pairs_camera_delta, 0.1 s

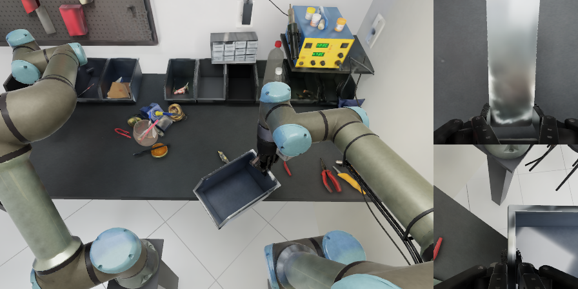R 165 90 848, 5 72 69, -82 42 -38, 10. L -666 -184 1100, 0 57 82, -99 -13 9, 55. Camera 928, -1 -57 -82

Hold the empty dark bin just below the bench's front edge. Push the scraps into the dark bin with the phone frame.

R: position x=+10 y=+40 z=-13 rotation rx=-2.2 ry=+9.3 rz=+10.0 grip=-10 | L: position x=+0 y=+0 z=+0 rotation rx=+0.0 ry=+0.0 rz=+0.1 grip=-40
